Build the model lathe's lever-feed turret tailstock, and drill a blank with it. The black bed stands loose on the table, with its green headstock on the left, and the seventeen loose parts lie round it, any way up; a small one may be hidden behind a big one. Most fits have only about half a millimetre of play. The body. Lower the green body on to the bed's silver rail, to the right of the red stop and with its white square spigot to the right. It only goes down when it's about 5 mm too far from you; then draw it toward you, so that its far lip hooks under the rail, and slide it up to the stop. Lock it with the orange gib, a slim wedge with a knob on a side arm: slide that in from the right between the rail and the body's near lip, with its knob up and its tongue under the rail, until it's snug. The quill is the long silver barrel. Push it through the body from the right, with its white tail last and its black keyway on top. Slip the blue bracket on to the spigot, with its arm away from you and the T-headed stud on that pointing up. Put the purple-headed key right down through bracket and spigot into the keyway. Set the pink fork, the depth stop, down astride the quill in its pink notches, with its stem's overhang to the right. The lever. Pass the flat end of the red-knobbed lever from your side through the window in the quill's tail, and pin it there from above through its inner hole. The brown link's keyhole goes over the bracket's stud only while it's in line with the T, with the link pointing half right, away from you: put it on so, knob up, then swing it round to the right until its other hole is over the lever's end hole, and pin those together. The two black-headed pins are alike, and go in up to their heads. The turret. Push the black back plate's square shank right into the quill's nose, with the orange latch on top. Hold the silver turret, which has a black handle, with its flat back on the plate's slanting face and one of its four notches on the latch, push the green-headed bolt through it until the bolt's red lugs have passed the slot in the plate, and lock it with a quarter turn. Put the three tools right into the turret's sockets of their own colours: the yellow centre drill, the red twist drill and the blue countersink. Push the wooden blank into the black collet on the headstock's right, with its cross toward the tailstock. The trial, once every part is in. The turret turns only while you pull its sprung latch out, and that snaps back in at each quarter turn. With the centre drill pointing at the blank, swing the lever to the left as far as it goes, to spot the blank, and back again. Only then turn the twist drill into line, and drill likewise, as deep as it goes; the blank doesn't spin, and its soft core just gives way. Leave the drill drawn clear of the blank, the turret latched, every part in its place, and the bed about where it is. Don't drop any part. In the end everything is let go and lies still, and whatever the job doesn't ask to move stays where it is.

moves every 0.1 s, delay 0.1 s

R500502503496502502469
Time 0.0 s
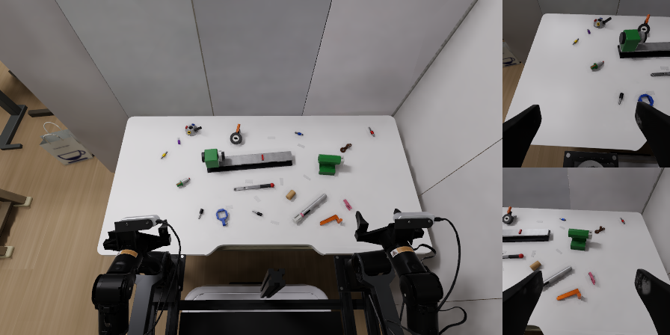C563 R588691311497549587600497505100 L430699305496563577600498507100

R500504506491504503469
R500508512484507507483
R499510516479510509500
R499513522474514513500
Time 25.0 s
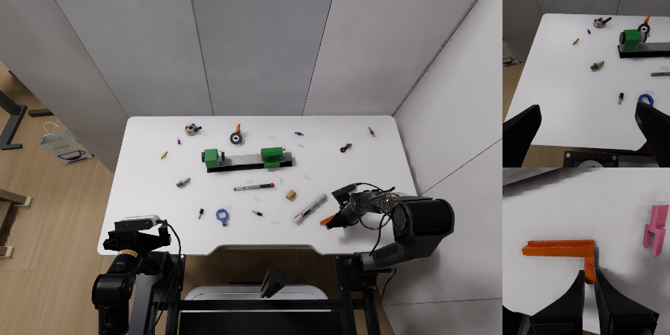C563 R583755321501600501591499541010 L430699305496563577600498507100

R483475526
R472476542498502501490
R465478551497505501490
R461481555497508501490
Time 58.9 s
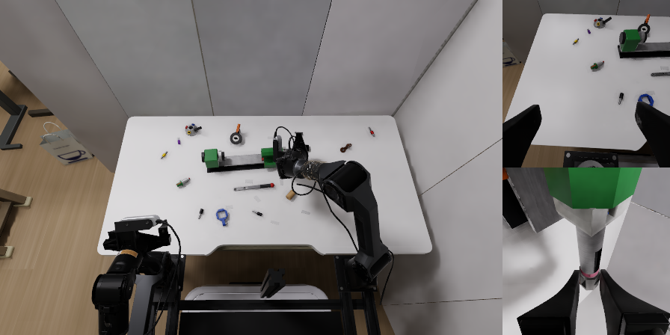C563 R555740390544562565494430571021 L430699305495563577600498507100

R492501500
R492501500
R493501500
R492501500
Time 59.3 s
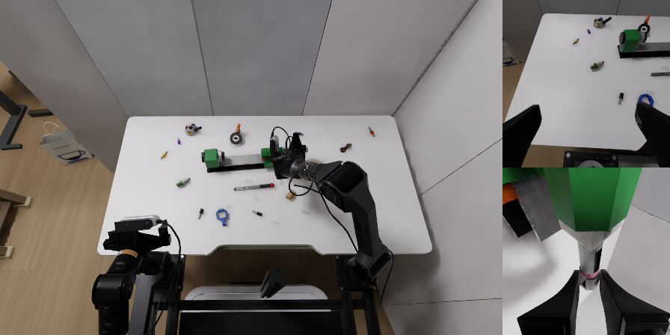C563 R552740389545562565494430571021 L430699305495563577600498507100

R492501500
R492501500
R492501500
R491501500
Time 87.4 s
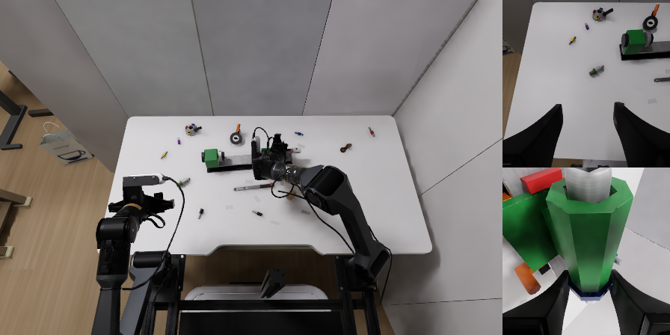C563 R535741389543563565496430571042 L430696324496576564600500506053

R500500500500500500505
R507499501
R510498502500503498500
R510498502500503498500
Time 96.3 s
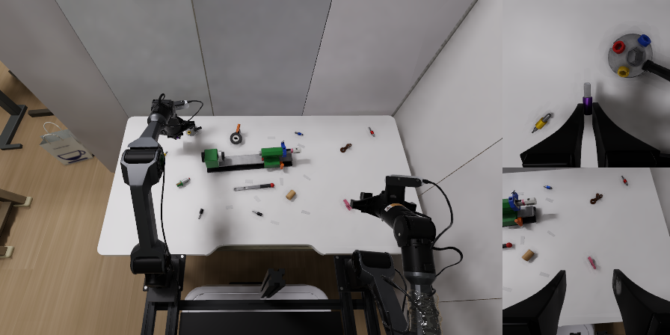C563 R589696325502577564600502495050 L429744407494598517598503520009

L543485487497537519492
L540488486497537520492
L538488487497537520492
L537487488498536520492
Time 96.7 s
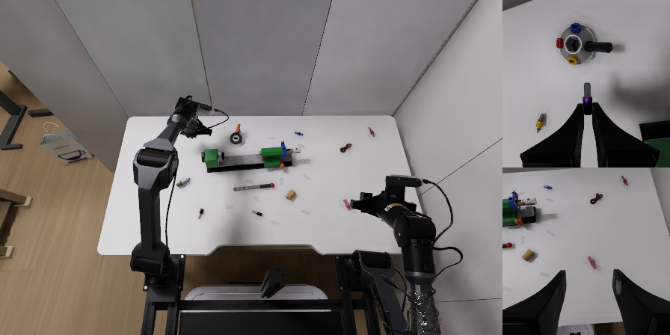C563 R589696325502577564600502495050 L444740404482597519595522479009

L537487488498536521492
L537488488498536521492
L537488488498536521492
L538488488499536522492
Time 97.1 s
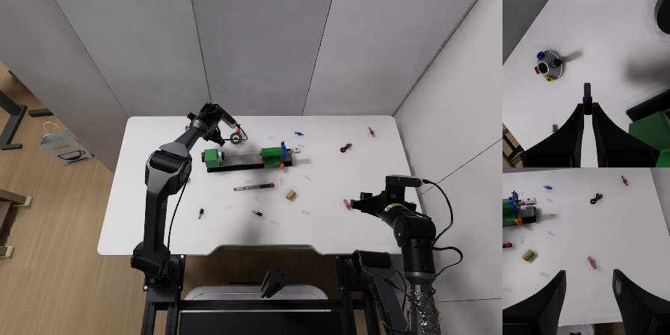C563 R589696325502577564600502495050 L458737402473592527572539442009

L538487488500535522492
L538487488500535523492
L538487489500535523492
L538487489501534523492
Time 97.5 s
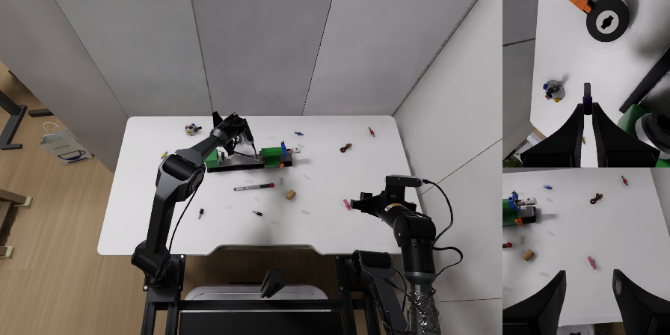C563 R589696325502577564600502495050 L472735399466586539532550419009

L538488489502534524492
L539489489502533525492
L540489489502533525492
L541491489503533526492
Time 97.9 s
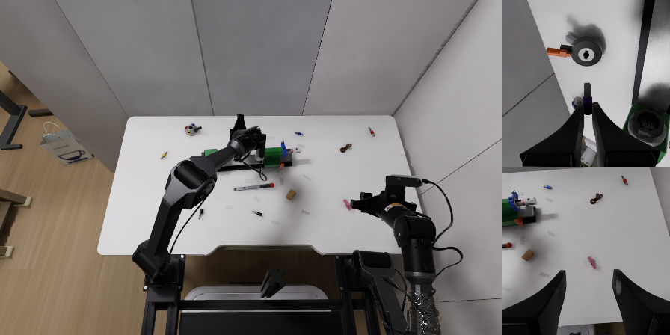C563 R589696325502577564600502495050 L486731397465576554486553416009

L541493489504532527492
L542493489505532528492
L543493488505531529492
L544493488507530529492
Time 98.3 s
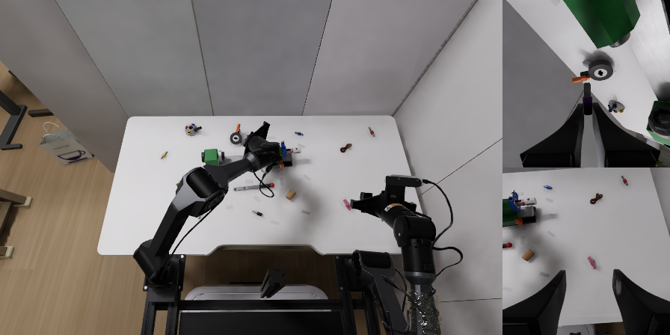C563 R589696325502577564600502495050 L501728394470565570443546432009

L545492489508530529492
L547490489510529529492
L548489489511528529492
L545489490512525527492
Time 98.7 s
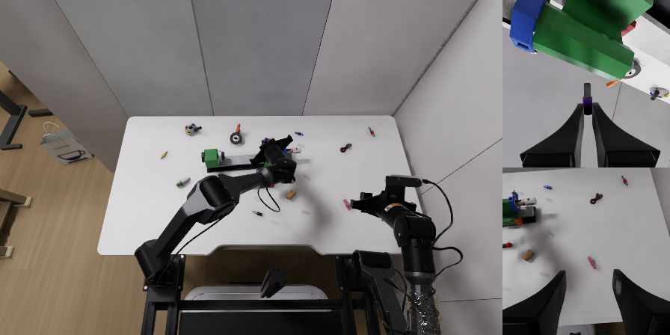C563 R589696325502577564600502495050 L515727391478554581415531456009

L541490491512522524492
L532492493510517520492
L525494494509513516492
L516499496507508511492
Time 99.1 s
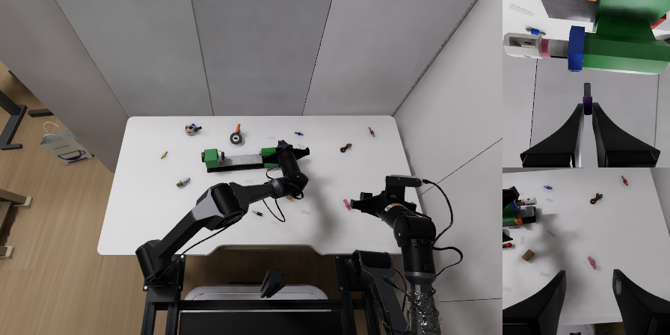C563 R589696325502577564600502495050 L530725388490540591401508486009

L509503497505505507492
L504503498503502504492
L502500499502501503492
L501498499502500502492
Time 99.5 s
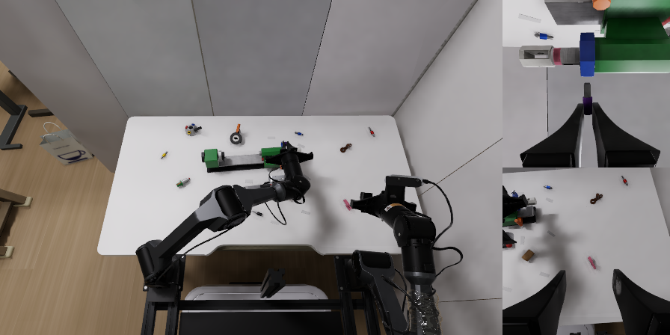C563 R589696325502577564600502495050 L533726387493536593400502492009

L501497499502500502492
L500498499
L500498498
L500498498
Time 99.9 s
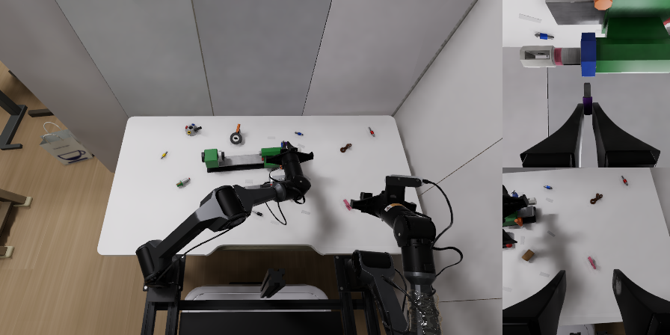C563 R589696325502577564600502495050 L534726387493536593400502492009

hold
hold
hold
hold
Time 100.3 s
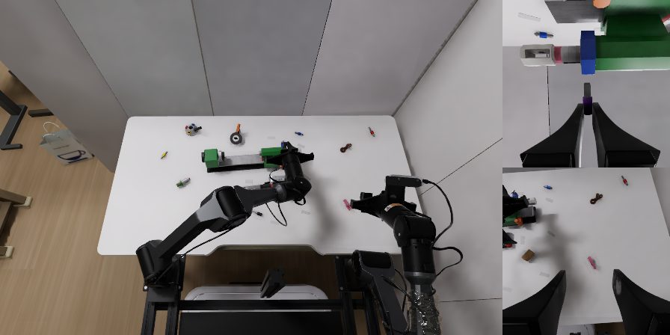C563 R589696325502577564600502495050 L534725387493535593400500492009

hold
L499502501
L498502502
L499505502
L499507501
L498507501
L498504501
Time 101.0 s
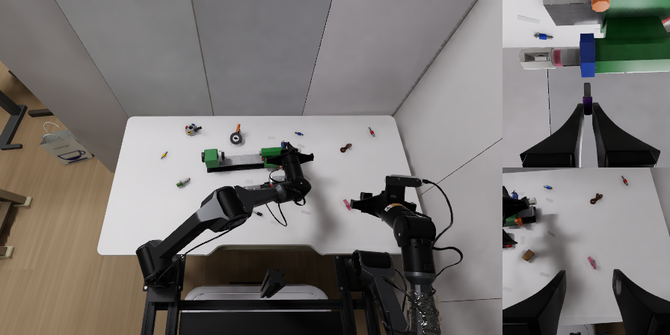C563 R589696325502577564600502495050 L534726387493534594400499492009

L498502501
L498502501
L498502501
L499502501
